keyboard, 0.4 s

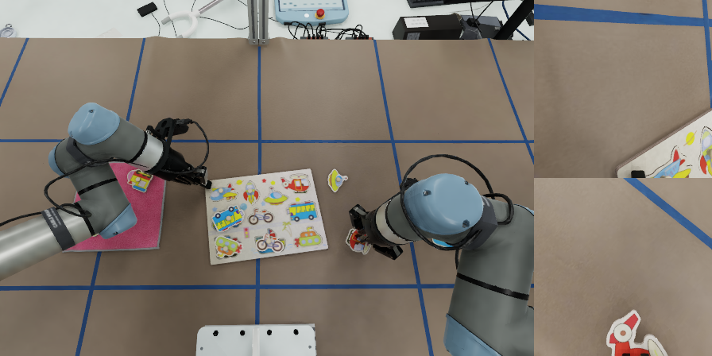R 233 630 88, 1 100 0, 62 0 -78, 12. L -154 673 231, 52 85 -8, 84 -53 -13, 0. Camera 692, 1 94 35, 100 -1 0

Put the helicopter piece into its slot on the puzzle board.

R> a40 w44 q34 x12 L> x1
